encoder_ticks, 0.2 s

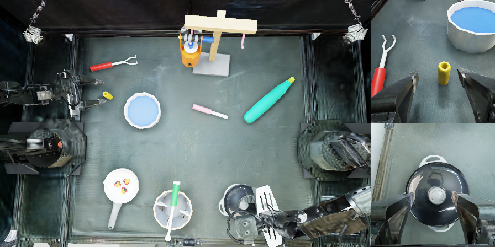R joints 36 -11 39 -16 39 36, -177 -169 109, -9 41 -91, 98 20 -1, 52. L joints 101 4 71 97 -64 -17, 195 307 48, 18 -87 -45, -98 -20 -1, 55. Camera -3 -5 843, 11 3 -99, 1 -100 -3
2459,1921,2490,1864,2496,2462,52,3198,2089,2854,3153,1319,1859,55

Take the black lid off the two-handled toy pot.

2451,1938,2510,1856,2474,2477,52,3182,2125,2862,3133,1325,1899,54
